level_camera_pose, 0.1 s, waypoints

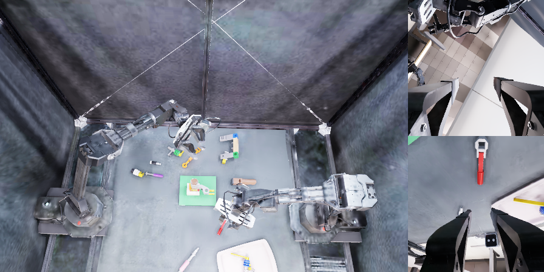R 115 1147 164, -24 94 -22, 88 11 -46, 23. L 6 919 371, 48 -10 -87, 49 -79 36, 43. Camera 1256, 2 90 42, 100 -3 0
R529787291476594478588511454023 L502730343548490413549421536043

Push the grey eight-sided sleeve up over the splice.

R529787291476594478588511454024 L522755341555553436537415462044
